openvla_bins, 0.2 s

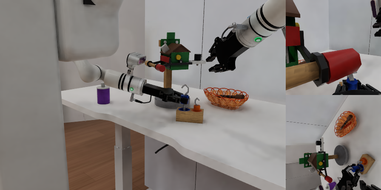R 187 -85 697, -31 33 90, 19 94 -28, 24. L 132 13 840, 94 28 -20, -27 23 -94, 25. Camera 282, 0 -97 -24

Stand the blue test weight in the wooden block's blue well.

128 128 128 128 128 128 98 128 131 129 128 128 128 0
